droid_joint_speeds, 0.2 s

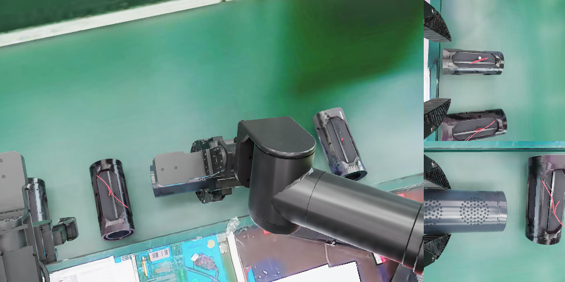R joints -38 -18 65 -70 15 38 37, 506 -63 50, 31 23 -92, 95 -11 30, 59. L joints -29 46 -48 -103 96 43 64, 445 225 153, 43 10 -90, -2 -99 -12, 80. Camera 156 15 976, 40 -12 -91, -28 -96 0

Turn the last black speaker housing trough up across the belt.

[0.02, 0.22, -0.26, 0.07, -0.19, 0.57, 0.03, 0.60, 0.16, 0.28, 0.16, -0.22, 0.13, -0.10, -0.38, 0.23]
